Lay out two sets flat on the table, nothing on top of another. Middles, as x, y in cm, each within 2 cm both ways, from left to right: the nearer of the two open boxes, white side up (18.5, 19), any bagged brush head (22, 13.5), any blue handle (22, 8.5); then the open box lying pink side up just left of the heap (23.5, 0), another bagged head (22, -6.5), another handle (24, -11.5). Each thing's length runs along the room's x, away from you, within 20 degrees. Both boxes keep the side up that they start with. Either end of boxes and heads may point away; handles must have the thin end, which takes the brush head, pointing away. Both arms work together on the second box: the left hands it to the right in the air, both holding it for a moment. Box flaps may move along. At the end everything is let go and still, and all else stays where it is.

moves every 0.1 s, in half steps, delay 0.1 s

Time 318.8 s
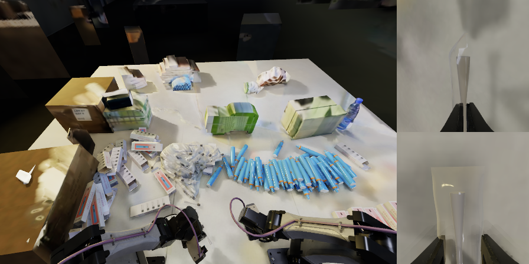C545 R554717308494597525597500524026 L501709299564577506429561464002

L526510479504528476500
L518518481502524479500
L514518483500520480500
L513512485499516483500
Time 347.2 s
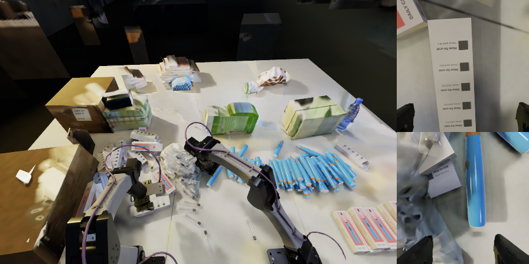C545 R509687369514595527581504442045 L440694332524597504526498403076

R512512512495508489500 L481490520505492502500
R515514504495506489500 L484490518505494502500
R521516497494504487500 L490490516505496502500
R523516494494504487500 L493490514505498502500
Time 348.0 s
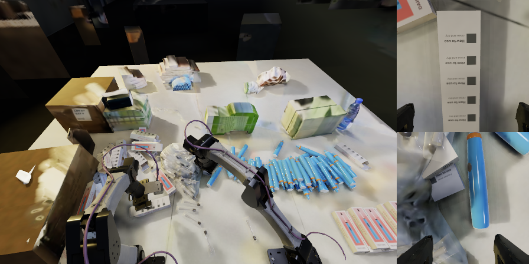C545 R509687371516596525579503439045 L438694333524597505529498404076

R516514501498502490500 L496488515507498501500
R516514501498502490500 L497490512505500502500
R516514501498502490500 L497490512505500502500
R514514502498502492500 L497492512
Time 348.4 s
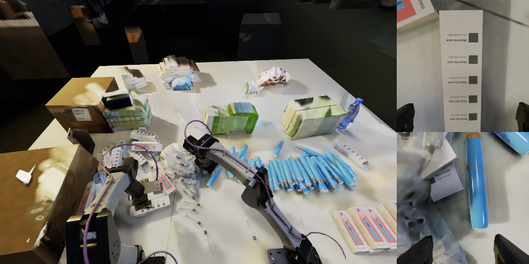C545 R509687371516596525579503439045 L438694334524597506530498404076

R514514502498502492500 L498492510
R512514501498502492500 L498494510
R512514501497502493500 L498494510
R512514501497502493500 L498494510
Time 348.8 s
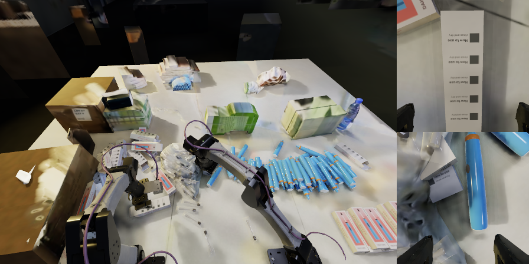C545 R509687371517595525579502439045 L438693334523597506530499404076

R512512501497502495500 L498494510
R512510501497502495500 L498494510
R512510501497502495500 L497494508
R511510499 L499494507
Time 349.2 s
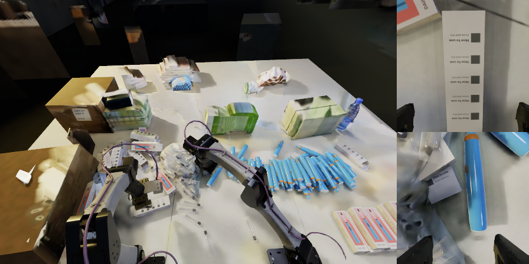C545 R509687371517595525579501439045 L437693335523597506530499404076

R509510500 L499496503
R509510500
R509510500
R509510500
R509510500
R509508500
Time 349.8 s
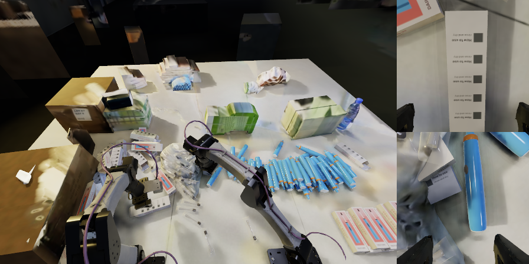C545 R510688371518595524579501439045 L437693335523597507530500404076

R509506500
R507506501
R513528499500498496500 L500516500
R518552496500494496500 L501532497
R521572493501490497500 L502550495
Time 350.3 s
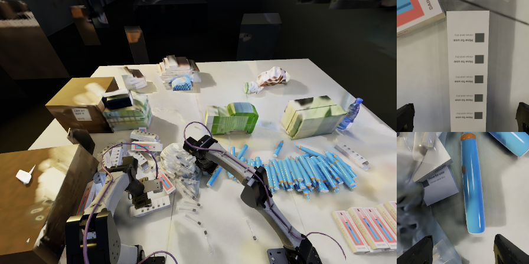C545 R511692370521595522579497439045 L437693336523597508530501404076

R507558506509486509500 L503562488
R491520519516488517500 L503550492
R483522525517488518500 L502552495
R482532524516488517500 L500558496
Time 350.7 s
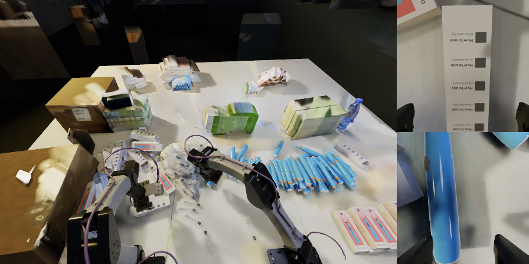C545 R516706366524595519581491443045 L437699335523597509530502405076

R488528517512490512500 L500552491
R490530516509492509500 L502556490
R486528517509496509500 L502558495
R494530511507496506500 L503566492
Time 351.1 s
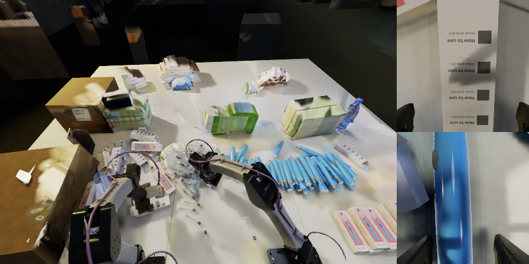C545 R515713368520595523584496445045 L437705335522597509530502405076

R497530508504498505500 L502570490
R498526505 L501556493
R498522505 L500546496
R503524501 L500534496
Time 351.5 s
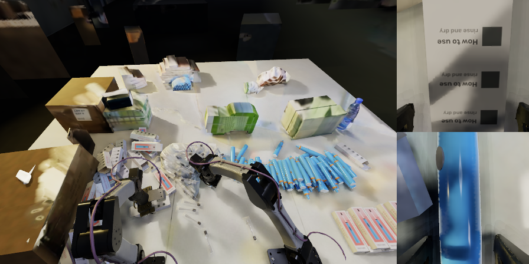C545 R514716368517595525584499445045 L437713335523597508530501405076

R507526497 L502532490
R509522496 L502528486
R507516497 L503524483
R507516497499498498495 L503520483493500499495
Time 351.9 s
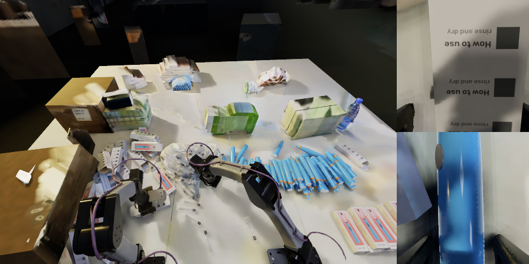C545 R514718368517595526584500445045 L437715336522597510530503405076

R507516497499498498495 L504518480493500499495
R507516497499498498491 L504518480493500499491
R505516496497498499491 L504518480493500499491
R505516496497498499491 L503518479493500499491
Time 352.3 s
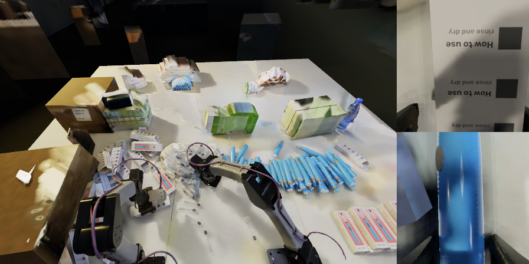C545 R514718369517595527584500445036 L437716336522597511530504405067

R504516494497498499491 L503518479493500499491
R504516494497498499491 L503518479493500499491
R506516493497498499491 L504516480493500499491
R504516494497498499495 L502516481493500499491
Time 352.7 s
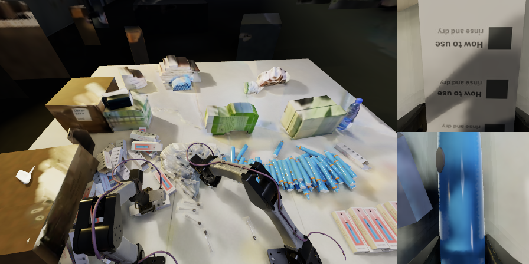C545 R514718369517595527584500445028 L437716336522597511530504405054

R504516494497498499495 L502516481493500499491
R506516493497498499495 L502516481493500499491
R504516494497498499506 L504516480493500499495
R504516494 L504516480493500499495
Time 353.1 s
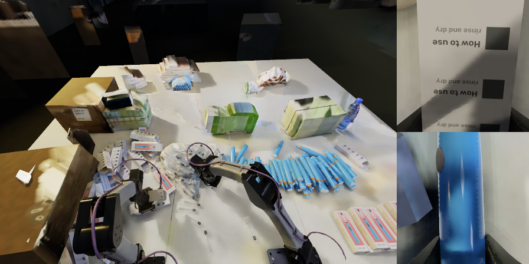C545 R514718369517595527584500445028 L437716336522597511530504405049

R505500487 L502500481493500499495
R504484480 L502484481493500499506
R512470455 L503470483493500499500
R518458430 L502456486
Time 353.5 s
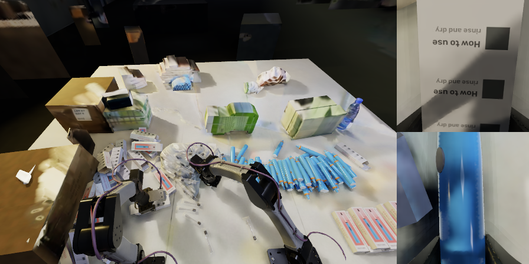C545 R515718369518595527584500445028 L437715335522597509530502405049

R519454427 L501454493
R505436438 L501456493
R499430454503498505500 L503464488
R504430461 L501466488
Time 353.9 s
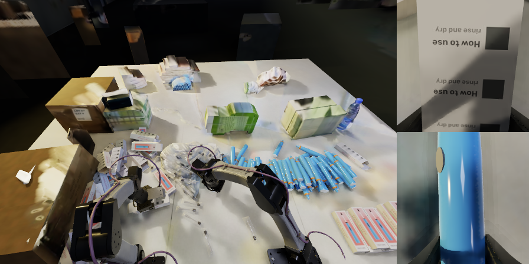C545 R518713360519595525584497446028 L437709335522597509530502405049

R507438464 L502470490
R508454465 L501474493
R508450461 L501466493
R511442457 L501454493
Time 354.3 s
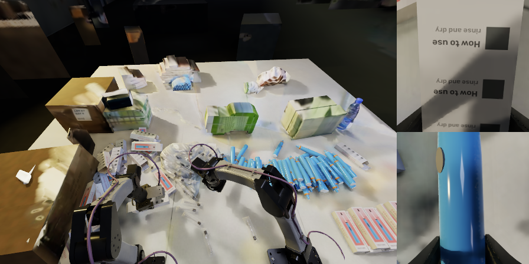C545 R518706357518595526584499446028 L437706335523597508530501405049

R507448464 L502460495
R505458473 L501474493
R504474480 L502490490
R504484485 L502494490
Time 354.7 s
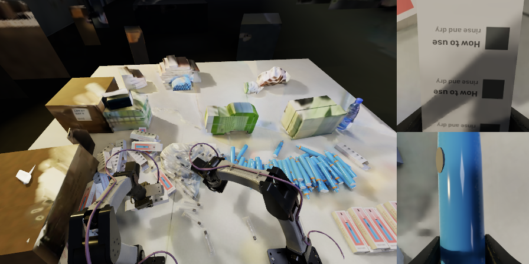C545 R519701353518595526584498446028 L437701335522597509530502405049

R500484487 L502494495
R500484487 L500494496
R500484487 L501494497
R500484487 L501494497
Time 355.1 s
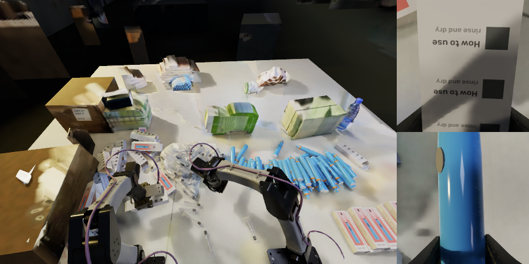C545 R519701353519595525584498446028 L437701334523597508530501405049

R500484487 L501494497
R500484487 L501494497
R500484487 L501494497
R500484487 L501494497
R500484487 L500494500
R499484487 L500494500
R498488492 L500494500
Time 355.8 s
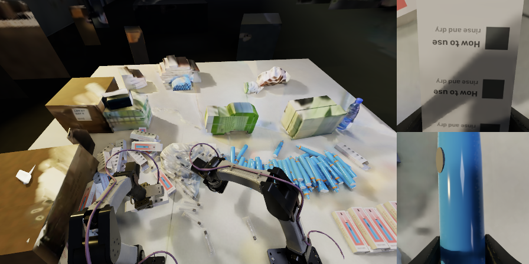C545 R519700352518595526584498446028 L437701334523597507530500405049

R500494496 L500494500
L500494500
L500494500
L500494500
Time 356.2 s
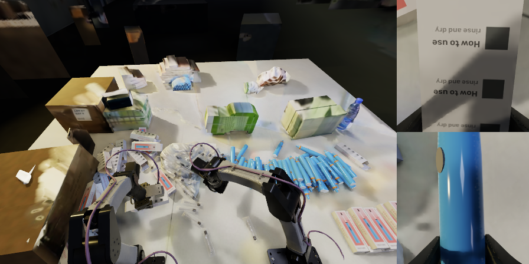C545 R519699352518595526584499446028 L437701334523597507530500405049

L501496502
hold
hold
hold
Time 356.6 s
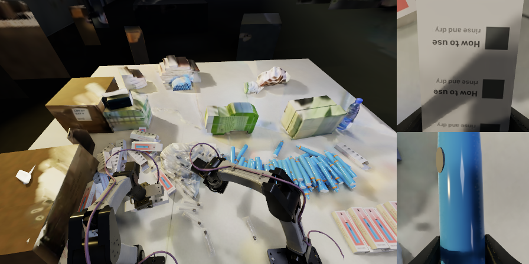C545 R519699352518595526584499446028 L437701334523597508530500405049

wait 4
R516502486500494500500 L521500488500488500500
R530504471500488500500 L541500479500476500500
R544502458501480502500 L561500465500462500500
R540498457504474505500 L572506456497450499500
R534498458505470506500 L572510456496440500500
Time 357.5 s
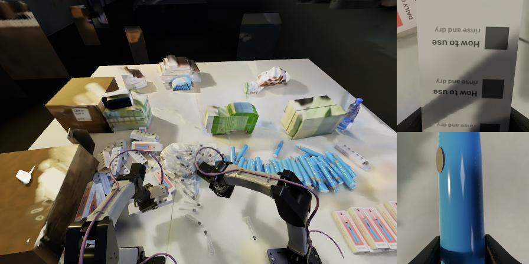C545 R527700345519595524586496450028 L444699331522597511537502407049

R532502459505466506500 L572512460496434500500
R532504459504466505500 L568512462497430499500
R534506458503466505500 L564512462498426501500
R532504459503466505500 L560510459498424501500
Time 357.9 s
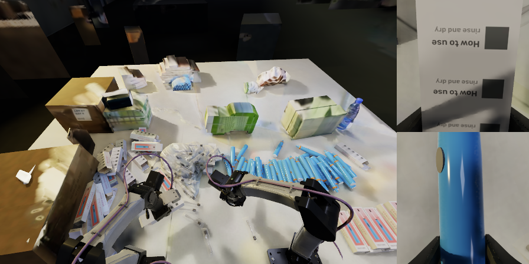C545 R537699336514595527593497462028 L458699323519597514557501418049

R534506458503464505500 L559510460500422500500
R534506458504464505500 L553512458500422500500
R535506455503464503500 L550512455501422502500
R535504455503466503500 L546512452503420501500
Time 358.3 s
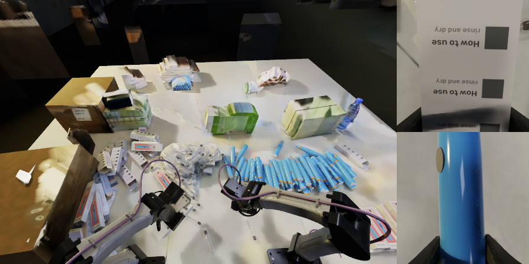C545 R546700327509595529597498477028 L471698314515597517577500436049

R536504455502466504500 L543512449503420503500
R539506456501466502500 L538512449503420503500
R540506453500464500500 L538508449503420503500
R543508449499464498500 L538504449505420502500
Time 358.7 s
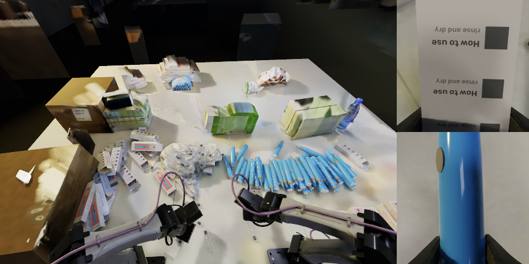C545 R554699319502595532600501492028 L480700303508598519591500460049

R546508448498464496500 L537504447507422501500
R550516446497466495500 L534510445508422503500
R550522446497466495500 L531514444508424503500
R541542455495468494500 L524536456508426503500
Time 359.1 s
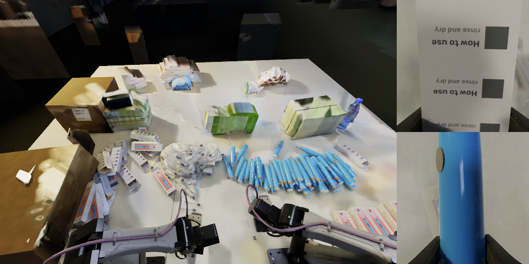C545 R562700310495594533600503508028 L489700291502598520599500488049

R531552466495470494500 L515548471508434503500
R517546479497476495500 L505550487508446503500
R502540490499484498500 L502546499509464500500
R489532501501490502500 L500542504509478500500
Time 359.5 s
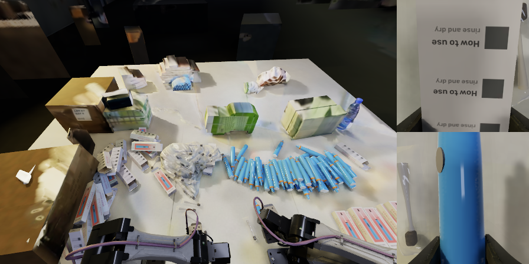C545 R569708304494595531598500519028 L492706285494598520599502516049

R488532503500492500500 L494544507507488501500
R488528503 L488546508507492506500
R483520506502496504500 L485542507507496506500
R481514507503496505500 L486534509507498506500
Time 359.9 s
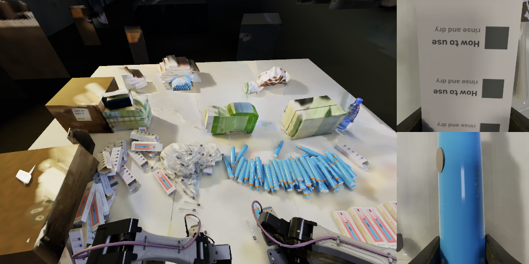C545 R570713303495595530598498522028 L494710284495598520597500523049

R482512508503496505500 L484532508507498506500
R484514508 L484532508508498507500
R484516508 L482534508506498508500
R485516507 L482534508507500510500
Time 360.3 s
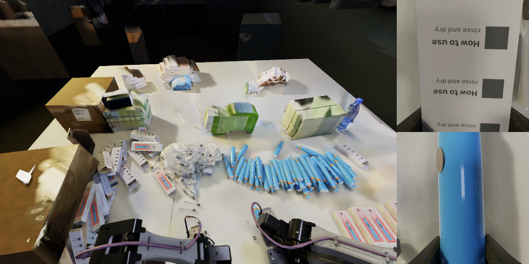C545 R569715304494595530597499522028 L494713284496598520597499523049

R484510508502498504518 L480528509507500510517
R484504508502498504518 L480522509506500508517
R485502507502498504512 L477518508506500508511
R487502506 L477518508507500510500
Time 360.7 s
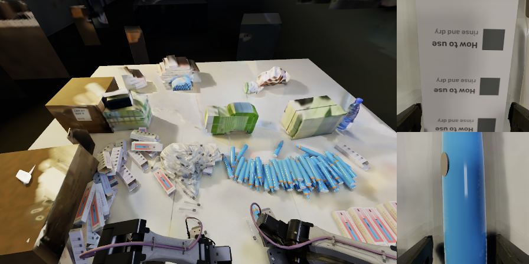C545 R569717304493595530597500522045 L495715284496598520597499524065

R489502505 L477516508507500510500
R491502504 L477516508507500510500
R491502504 L477516508507500510500
R492502502 L477516508507500510500
